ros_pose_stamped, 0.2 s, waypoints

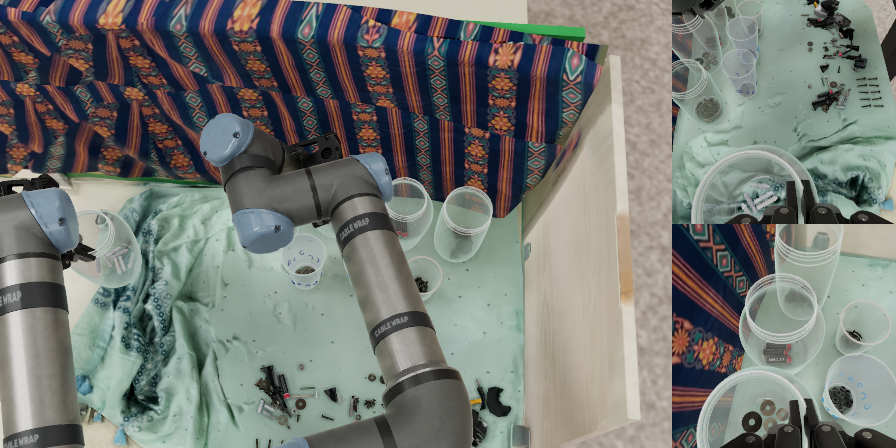R 624 4 209, 11 -51 -85, -98 -21 0, 6. L 447 358 364, 0 -52 -85, -100 0 0, 7. Camera 72 -32 1459, 38 3 -92, 8 -100 0
right_pose: {position: {x: 0.6243, y: 0.0041, z: 0.2089}, orientation: {x: 0.749, y: -0.604, z: 0.210, w: 0.172}}
right_gripper: {position: 0.0065}
left_pose: {position: {x: 0.4474, y: 0.3580, z: 0.3639}, orientation: {x: 0.680, y: -0.681, z: 0.193, w: 0.190}}
left_gripper: {position: 0.0067}

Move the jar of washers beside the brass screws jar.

right_pose: {position: {x: 0.6242, y: 0.0038, z: 0.1719}, orientation: {x: 0.749, y: -0.604, z: 0.213, w: 0.170}}
right_gripper: {position: 0.0001}
left_pose: {position: {x: 0.4473, y: 0.3583, z: 0.3637}, orientation: {x: 0.681, y: -0.680, z: 0.193, w: 0.190}}
left_gripper: {position: 0.0000}
